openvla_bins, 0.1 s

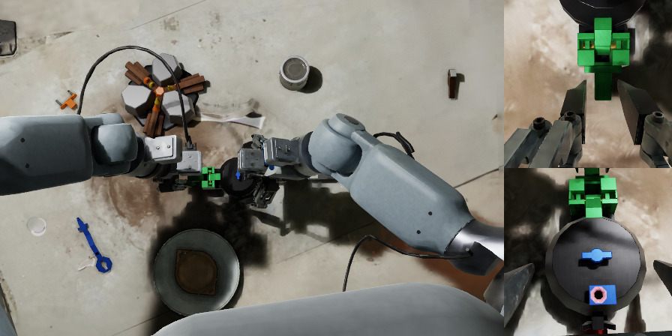R -26 19 1198, -57 19 80, -4 -98 20, 101. L -121 19 1186, 37 18 91, 4 98 -21, 27. Camera 1204, 0 -20 -98

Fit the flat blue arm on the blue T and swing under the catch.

128 127 122 128 129 128 253 126 127 121 128 128 128 111
